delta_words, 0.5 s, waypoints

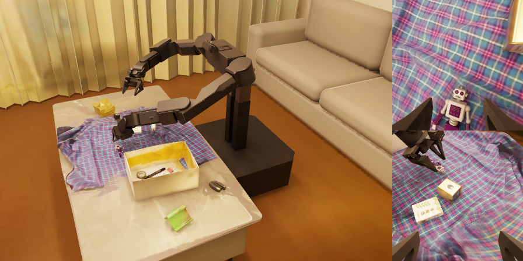R -393 1017 1881, -29 50 -81, -94 0 34, 76. L -427 1151 1600, -50 84 20, 71 27 65, 49. Base. Camera 1200, 0 56 83, 100 0 0

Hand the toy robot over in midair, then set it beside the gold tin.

R right 0 open 1 L left 8 down 28 away 1 tipright 1 close 4 B500500500
